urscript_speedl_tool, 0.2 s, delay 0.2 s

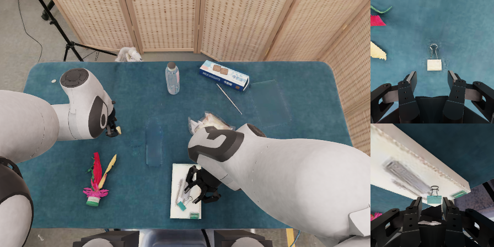R 23 804 57, -51 75 -43, 65 0 -76, 34. L -273 803 309, 1 100 -1, -26 1 97, 50. Camera 873, 0 93 37, 100 0 0

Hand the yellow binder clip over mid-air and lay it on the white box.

speedl(in_tool([-0.021, 0.003, -0.040, -0.02, 0.02, -0.02]), a=5) # right
rq_move(154) # right
speedl(in_tool([0.001, -0.001, 0.027, 0.00, 0.00, 0.00]), a=5) # left
rq_move(104) # left
